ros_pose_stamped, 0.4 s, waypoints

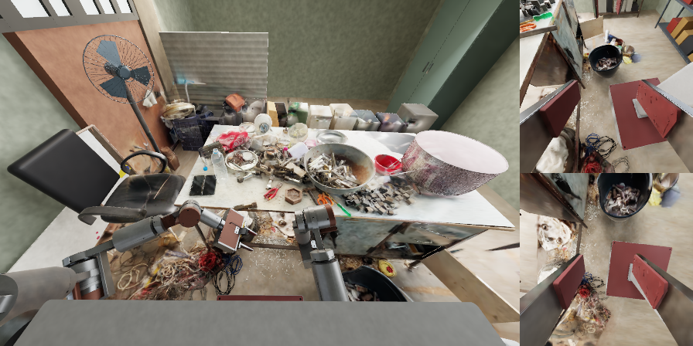R 331 -192 122, 4 -25 -97, -99 -11 -1, 52. L 373 37 137, -14 -75 -65, -98 18 0, 61. Base. Camera 62 0 863, 71 0 -70, 1 -100 0
right_pose: {position: {x: 0.3307, y: -0.1923, z: 0.1216}, orientation: {x: 0.740, y: -0.660, z: 0.099, w: 0.083}}
right_gripper: {position: 0.0520}
left_pose: {position: {x: 0.3726, y: 0.0366, z: 0.1374}, orientation: {x: 0.583, y: -0.697, z: 0.267, w: 0.321}}
left_gripper: {position: 0.0608}
base: {forward: 0.0000, left: 0.0000, turn_left: 0.000}

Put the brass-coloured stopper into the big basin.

right_pose: {position: {x: 0.3307, y: -0.1923, z: 0.1217}, orientation: {x: 0.740, y: -0.660, z: 0.099, w: 0.083}}
right_gripper: {position: 0.0498}
left_pose: {position: {x: 0.3725, y: 0.0367, z: 0.1372}, orientation: {x: 0.584, y: -0.696, z: 0.267, w: 0.321}}
left_gripper: {position: 0.0590}
base: {forward: 0.0160, left: 0.0123, turn_left: 0.006}
